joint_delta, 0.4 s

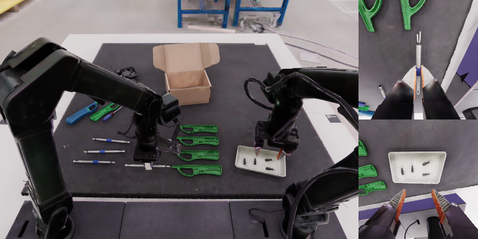R joints 10 76 45 -60 0 19, 195 -264 97, -1 0 -100, -24 -97 0, 55. L joints -44 102 57 -48 0 46, 199 86 41, -5 4 -100, -100 3 5, 9. Camera -220 -7 623, 73 0 -69, 0 -100 -1

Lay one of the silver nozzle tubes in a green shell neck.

R500500500500500500501 L485535527536501479491
